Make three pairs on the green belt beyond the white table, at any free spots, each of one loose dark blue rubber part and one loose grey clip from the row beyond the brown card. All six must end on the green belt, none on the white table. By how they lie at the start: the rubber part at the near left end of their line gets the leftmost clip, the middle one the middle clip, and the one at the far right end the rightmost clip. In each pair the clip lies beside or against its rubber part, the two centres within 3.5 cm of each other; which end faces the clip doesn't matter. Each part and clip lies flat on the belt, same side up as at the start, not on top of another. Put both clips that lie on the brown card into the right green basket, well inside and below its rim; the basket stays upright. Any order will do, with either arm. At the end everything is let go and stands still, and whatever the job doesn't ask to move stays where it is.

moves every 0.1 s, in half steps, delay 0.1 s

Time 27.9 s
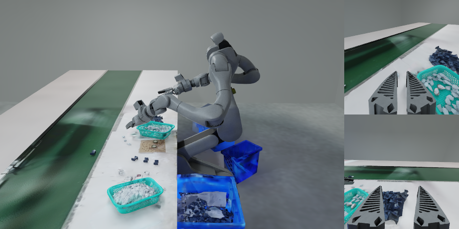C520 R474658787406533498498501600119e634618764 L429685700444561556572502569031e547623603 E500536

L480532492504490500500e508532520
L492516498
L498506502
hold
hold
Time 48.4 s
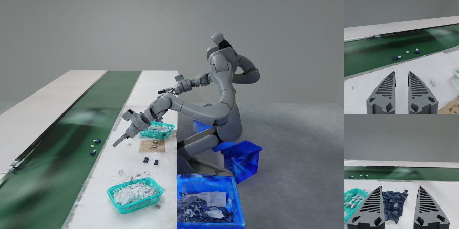C520 R474658787406533498498501600119e634618764 L421687645432570522532502595046e559620600 E500536

L621526459502484494500
L625526457502484494500
L627526455502484494500
L627524451500484496500
L613520459502488498500e619460529
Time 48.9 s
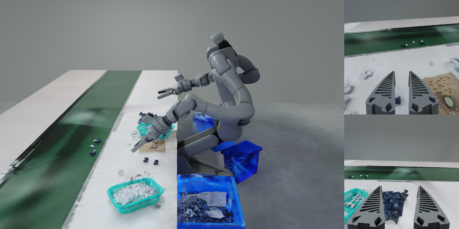C520 R474658787406533498498501600119e634618764 L448688631430571511518502598049e588620604 E500536

L601520466502492496500e603452527
L575518472502494496500
L554514481
L526506491
L510502498
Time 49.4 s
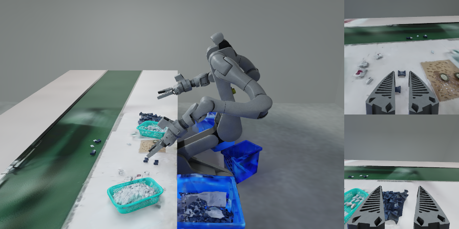C520 R474658787406533498498501600119e634618764 L465691623430571508512501599049e608612610 E500536

hold
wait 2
L484506502
L470514505
L466518501
L468520501
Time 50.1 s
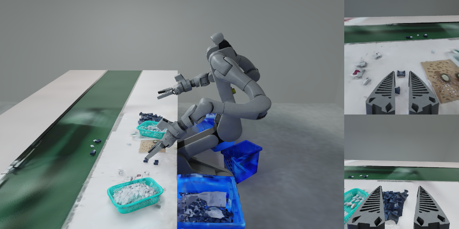C520 R474658787406533498498501600119e634618764 L464694624431572509512500599049e606613609 E500536

L476522499
L482518496
L492516496
L496512496
L498506496498500500495
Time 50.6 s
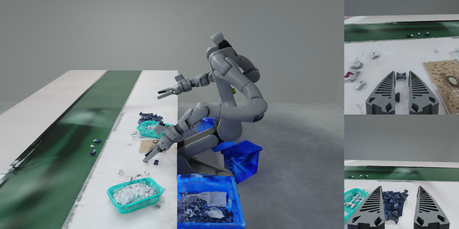C520 R474658787406533498498501600119e634618764 L460699624431572508512500599049e602616608 E500536

L498504498498500500495
L498502500500500500494
L498500498500500500494
L498498498500500500494
L498498498500500502494
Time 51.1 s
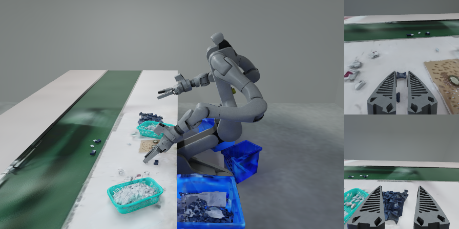C520 R474658787406533498498501600119e634618764 L460700624431572508512501599039e602616608 E500536

L498500500500500500494
L502502500500500500494
L502502500500500500494
L502502500500500500494
L500502500500500500494
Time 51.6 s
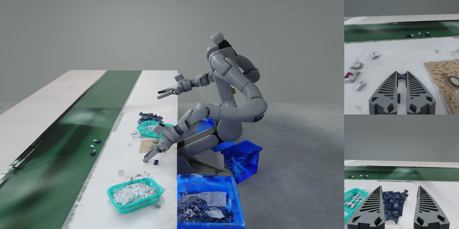C520 R474658787406533498498501600119e634618764 L460699624430571508512501599029e602616608 E500536

L500502500500500500495
L498478500500500500495
L496456502500500500507
L467450525
L437454544500504500500
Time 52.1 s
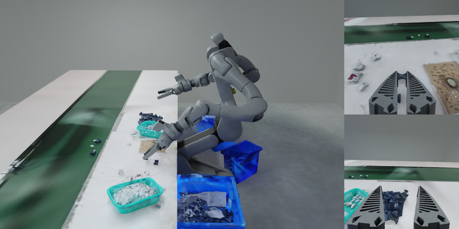C520 R474658787406533498498501600119e634618764 L459695624431571508512501599029e602616608 E500536

L409462554498508502500
L397476554498508502500
L393482554498506504500
L391480550498506504500e382506481
L393480550498508504500e382492483
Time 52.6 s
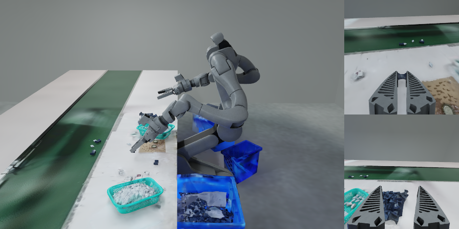C520 R473658787406533498498501600119e634618764 L439692640433573512518500598029e576626605 E500536

L389476541496508506500
L389474549500506506500
L389472549500506506500
L387476553500506504500e382486515
L383478553500506504500e380482521
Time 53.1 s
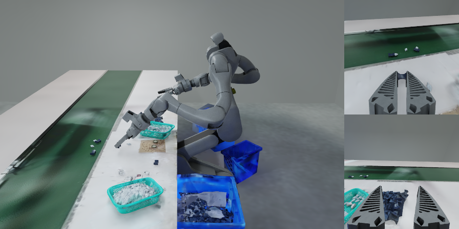C520 R473658787406533498498501600119e634618764 L416693656434573517525500597029e548626605 E500536

L373480545498504506500
L373492547500504506500
L393504538502502506500
L413514524
L440514515
